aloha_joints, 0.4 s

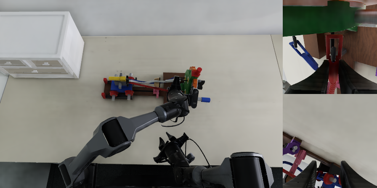R joints 91 96 -22 -93 46 -51, 154 -57 69, 70 27 -66, -58 76 -30, 29. L joints -60 131 -104 39 56 16, 356 -93 98, 59 2 -81, -81 9 -59, 11. Camera -11 4 989, 37 5 -93, 2 -100 -4
[-1.054, 2.278, -1.809, 0.687, 0.972, 0.288, 0.11, 1.591, 1.683, -0.389, -1.617, 0.797, -0.896, 0.29]

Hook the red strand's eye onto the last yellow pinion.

[-1.049, 2.278, -1.809, 0.688, 0.973, 0.287, 0.00, 1.591, 1.683, -0.389, -1.617, 0.797, -0.896, 0.30]
